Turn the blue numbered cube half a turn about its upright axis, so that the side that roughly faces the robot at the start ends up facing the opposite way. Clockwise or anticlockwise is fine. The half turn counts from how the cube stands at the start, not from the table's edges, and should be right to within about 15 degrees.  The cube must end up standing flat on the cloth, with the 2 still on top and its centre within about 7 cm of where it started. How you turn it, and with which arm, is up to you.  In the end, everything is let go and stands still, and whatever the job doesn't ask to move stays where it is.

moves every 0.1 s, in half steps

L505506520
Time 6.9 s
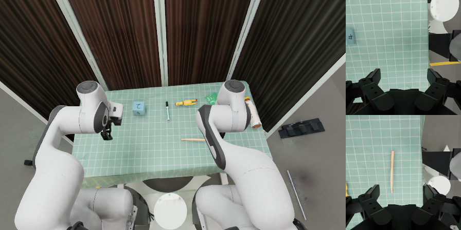C561 R549724354499600498500498400085e550636237 L424722352498600497499497400085e426636235

L509514540
L518524567
L523534587
L525538586
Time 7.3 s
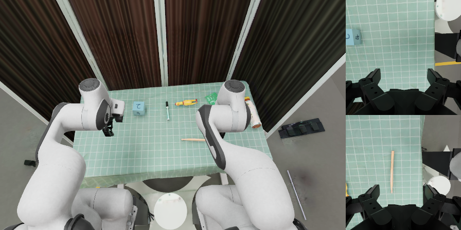C561 R549724354499600498500498400085e550636237 L425723359498600500498500400085e426633241

L528544593
L530546597494500496500
L533544598
L534546599
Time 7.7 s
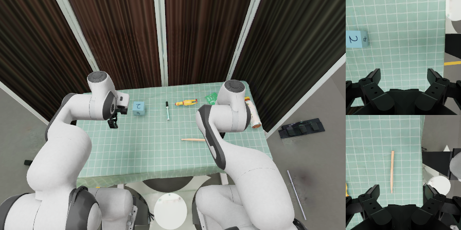C561 R549724354499600498500498400085e550636237 L427728371497600499497499400085e426629257

L536548600
L536548600498498496500
L536552600
L535554599
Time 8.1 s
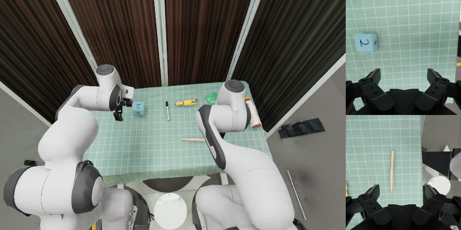C561 R549724354499600498500498400085e550636237 L430734384497600500497500400085e427628272

L533554598
L532558596
L530560597498500496500
L529562595
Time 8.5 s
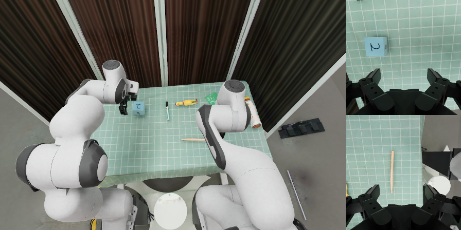C561 R549724354499600498500498400085e550636237 L434740396498600500497500400085e427630287

L528568593
L529570590
L528572589
L527578585
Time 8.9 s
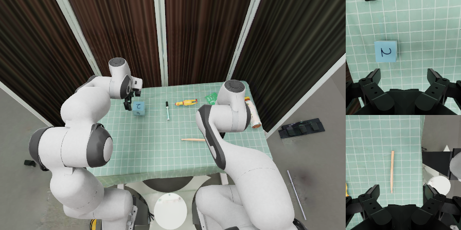C561 R549724354499600498500498400085e550636237 L437749407499600500497500400085e427634301

L525582581
L520584577
L517584565
L513578554501500502500
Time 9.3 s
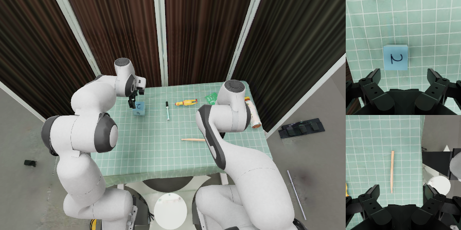C561 R549724354499600498500498400085e550636237 L440759416500600499497499400085e428640312

L510568542
L508558534
L504542527
L504536521
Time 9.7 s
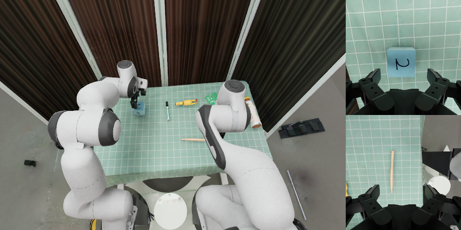C561 R549724354499600498500498400085e550636237 L441767420501600499497499400085e428644318

L502532517
L501532515
L500532513
L500534513
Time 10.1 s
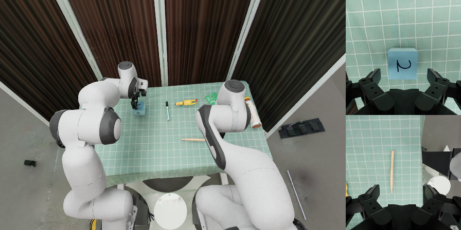C561 R549724354499600498500498400085e550636237 L441769421501600499497499400085e428645320

L500534513
L500530513
L500524513
L500518513
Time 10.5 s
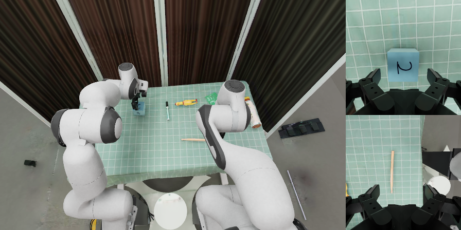C561 R549724354499600498500498400085e550636237 L441772421501600499497499400085e429646322

L499514512
L501514511
L500514509
L499512507
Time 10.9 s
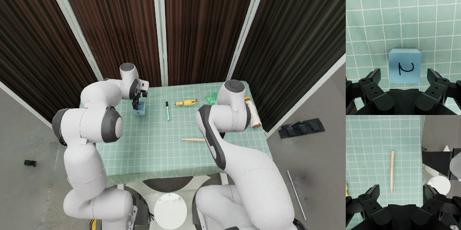C561 R549724354499600498500498400085e550636237 L441773422500600500497500400085e429647322

L497506504
L496502502
L496498500
L497496499
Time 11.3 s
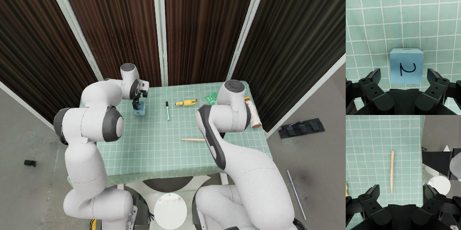C561 R549724354499600498500498400085e550636237 L441774423499600500497500400085e429648323

L499496498
L501496497
L501496497
L500498496
L500498496
L498498496
L498498496
L498498496
L500498496
L500498496
L500498496
L500498496
L500498496
L500498496
L500498496
L500498496
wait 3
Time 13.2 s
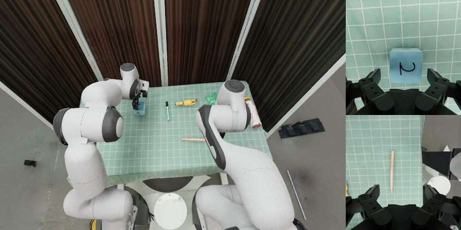C561 R549724354499600498500498400085e550636237 L441773422499600500497500400085e429648323

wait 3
L500508500
L499516498
L499522498
L501530502
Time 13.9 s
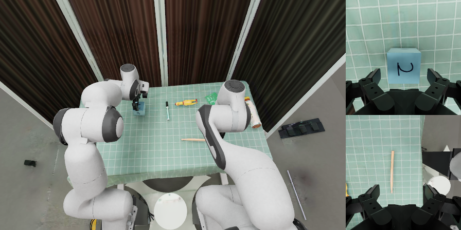C561 R549724354499600498500498400085e550636237 L441774421499600499497499400085e429648323

L501534506
L500538509
L501542511
L500544513
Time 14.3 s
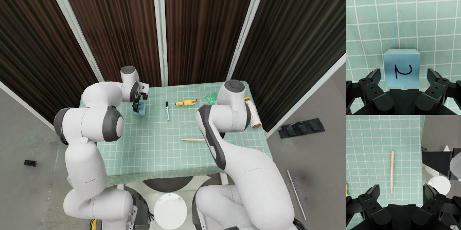C561 R549724354499600498500498400085e550636237 L441778420499600499497499400085e429648324

L500544513
L500544513
L500544513
L499542516
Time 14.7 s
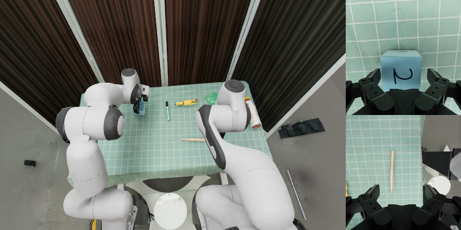C561 R549724354499600498500498400085e550636237 L441782420500600499497499400085e429650326

L499542516
L499542516
L498536514
L498528514
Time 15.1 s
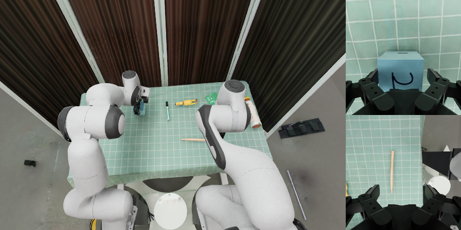C561 R549724354499600498500498400085e550636237 L441786420500600499497499400085e429652327

L500520513
L499514512
L499512512
L499512512
L499512512502502499460
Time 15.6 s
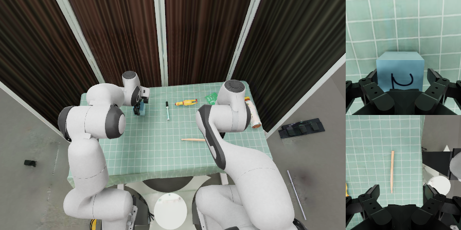C561 R549724354499600498500498400085e550636237 L441786420500600499497499400084e429652328

L499512512502502499460
L499514512502502499460
L498512510502502499460
L499512507500500500460
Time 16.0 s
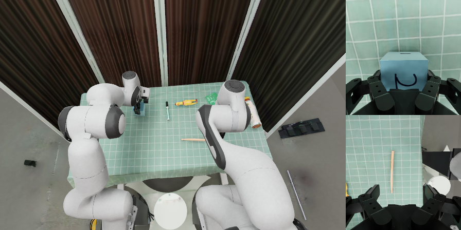C561 R549724354499600498500498400085e550636237 L441786420500600500497500400066e429652328

L499512507500500500460
L499512507500500500460
L499512507
L499512507
L499512507
L499512507
L499504507
L499496507
L499488507
L499480507
L499474507
L498470505
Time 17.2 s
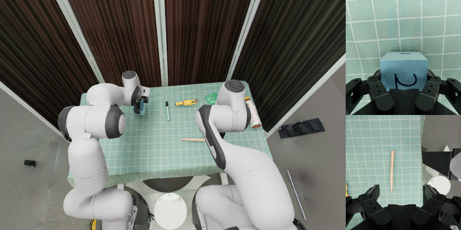C561 R549724354499600498500498400085e550636237 L441786421500600500497500400066e429652328

L499472503
L499474498
L498476496
L497478495
L499478494
L499478494
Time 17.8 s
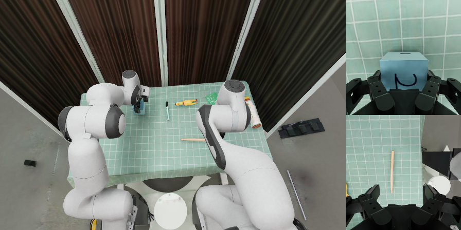C561 R549724354499600498500498400085e550636237 L441785422500600501497501400066e429652328

L499478494
L499482494
L500488496
L500496496
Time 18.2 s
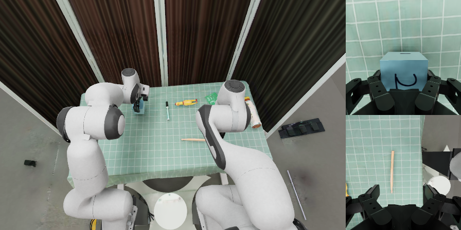C561 R549724354499600498500498400085e550636237 L441782422500600500497500400066e429651326

L501504497
L501506497
L501506497
L501506497
L502506499
L502506499
L500504500
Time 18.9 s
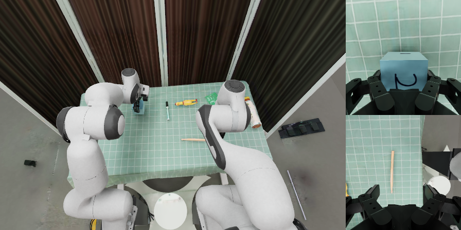C561 R549724354499600498500498400085e550636237 L441782421499600499497499400066e429650326

L501504502
L501504502
L502502504
L502502504
L502502504
L502502504
L502500504
L502500504
L502500504502484499490
L502500504502468499490
L502500504502436499490
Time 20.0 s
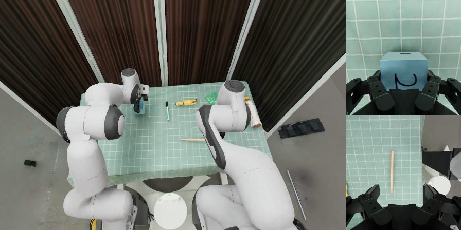C561 R549724354499600498500498400085e550636237 L441782421500600499505500400066e430651326

L501500502502412499490
L503500501500382500490
L504500500500362500490
L507500501500350500490
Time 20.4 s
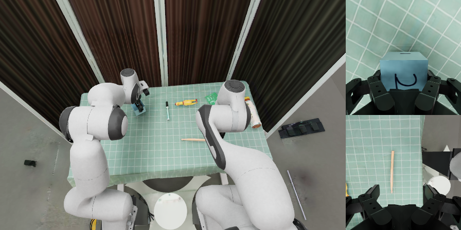C561 R549724354499600498500498400085e550636237 L440782421500600500560500420066e432651326

L507500501500346500490
L506500499500344500490
L504500500500344500490
L504500500500344500490
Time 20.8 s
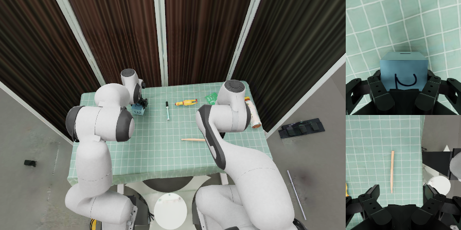C561 R549724354499600498500498400085e550636237 L440782421500600500598500478066e437651326

L504500500500342500490
L504498500500342500490
L505498497498342501490
L505498497497348499490
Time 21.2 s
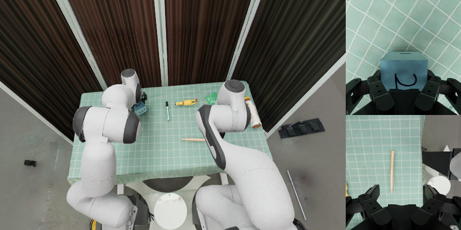C561 R549724354499600498500498400085e550636237 L440782422500600501576500565066e443652325

L505498497497352499490
L505504497497382499490
L505508497497408499490
L507514496496434497490
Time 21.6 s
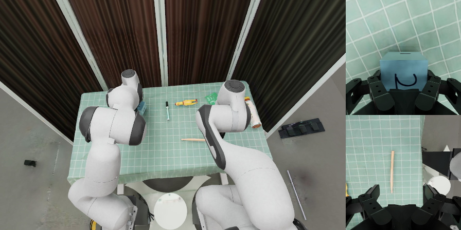C561 R549724354499600498500498400085e550636237 L440783421500600501528499596066e448653324

L506516499496448497490
L504512500497464499490
L505510502497472499490
L509508505498476501490
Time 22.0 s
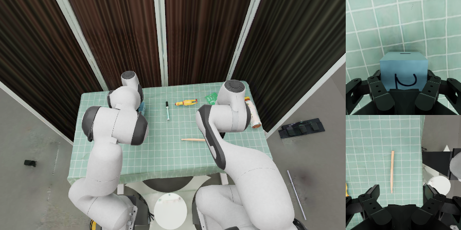C561 R549724354499600498500498400085e550636237 L439786421500600500511500599066e449654325

L509506505500482500490
L509506505500486500490
L507504505500490500490
L507504505500492500490
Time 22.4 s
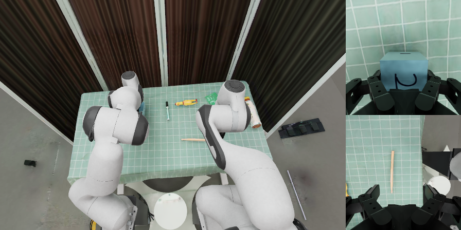C561 R549724354499600498500498400085e550636237 L440786421500600500507500600066e450655325

L507504505500492500490
L507504505500494500490
L507504505500494500490
L507504505500494500490
L507504505
L506504504
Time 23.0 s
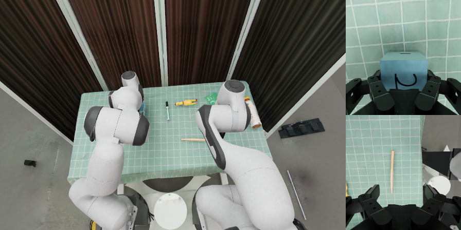C561 R549724354499600498500498400085e550636237 L440786421500600501505499600066e450655325

L505504502
L504504498
L501504497
L501504497
L501504497
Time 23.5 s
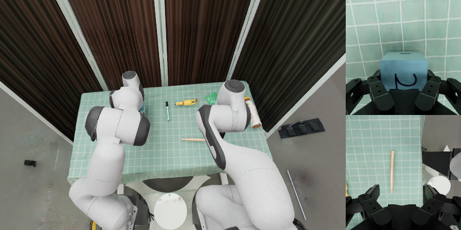C561 R549724354499600498500498400085e550636237 L441786422500600501504499600066e451655326

L501504497497500499519
L501504497497500499519
L501504497497500499519
L501502497497500499514
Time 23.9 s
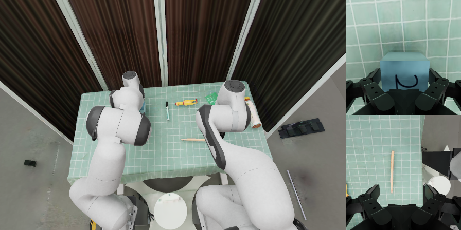C561 R549724354499600498500498400085e550636237 L440787421500600500504500600083e451656326

L502496499
L502490499
L502488499
L501490497
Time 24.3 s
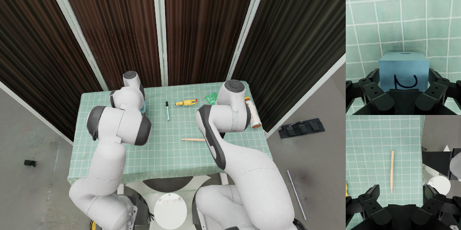C561 R549724354499600498500498400085e550636237 L441788422500600499504501600085e452657327

L498492496
L498492496
L498492496
L498492496
L497488495
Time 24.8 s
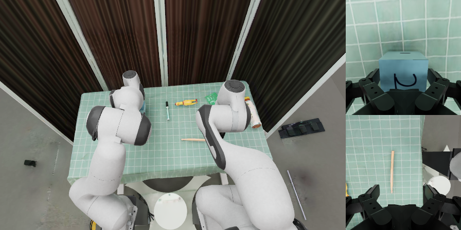C561 R549724354499600498500498400085e550636237 L441787422500600499504501600085e451656326

L498484492
L499478489
L498472487
L496466487
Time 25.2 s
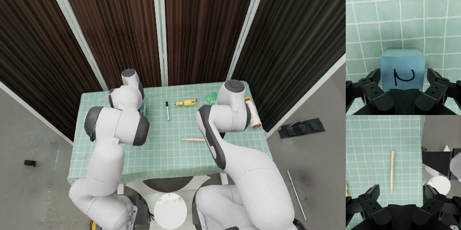C561 R549724354499600498500498400085e550636237 L442783422502600500503500600085e450654325

L493460486
L493450486
L492442484501502506500
L492430484500502509500
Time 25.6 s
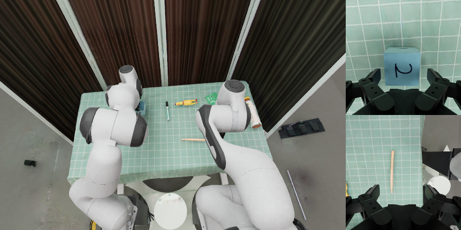C561 R549724354499600498500498400085e550636237 L441777423504600500503500600085e449652323

L494420483500502509500
L494420483499502507500
L494424483499502507500
L492446484499504507500
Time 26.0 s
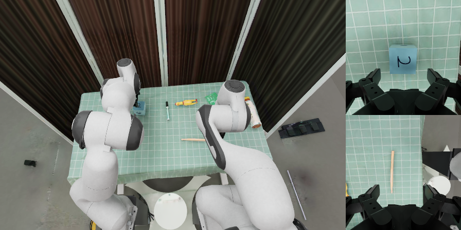C561 R549724354499600498500498400085e550636237 L442765422503600500502500600085e447646317

L493464486499504507500
L491486487500502509500
L492498488500502509500
L492506488498502510500
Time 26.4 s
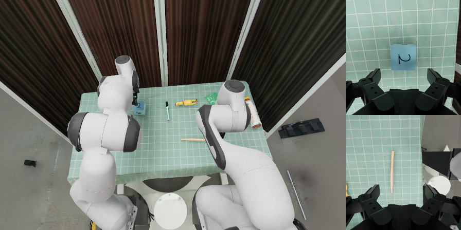C561 R549724354499600498500498400085e550636237 L442760422504600500502500600085e445644315

L492506488500504509500
L491506491500504509500
L491504491500504509500
L495504494499502507500
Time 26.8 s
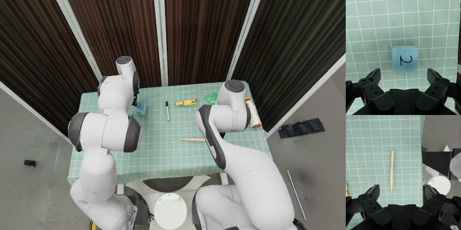C561 R549724354499600498500498400085e550636237 L441760421502600499504501600085e445644315

L496502497
hold
hold
hold
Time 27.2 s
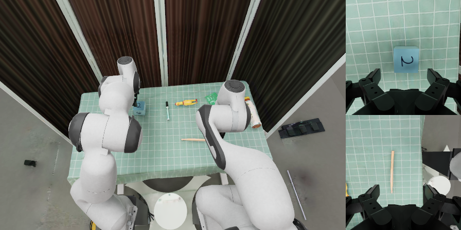C561 R549724354499600498500498400085e550636237 L441760420500600499504501600085e446644314

hold
hold
hold
hold
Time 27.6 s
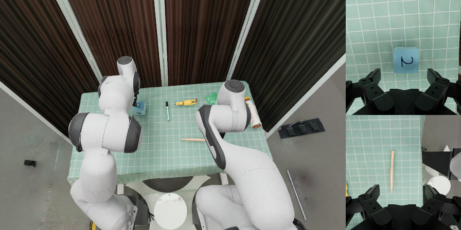C561 R549724354499600498500498400085e550636237 L441760420500600499504501600085e446644314

hold
hold
hold
hold
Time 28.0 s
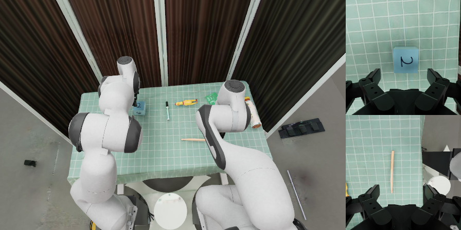C561 R549724354499600498500498400085e550636237 L441760420500600499504501600085e446644314

hold
hold
hold
hold
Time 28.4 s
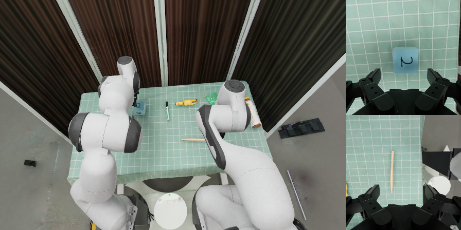C561 R549724354499600498500498400085e550636237 L440760421500600499504501600085e446644314

done
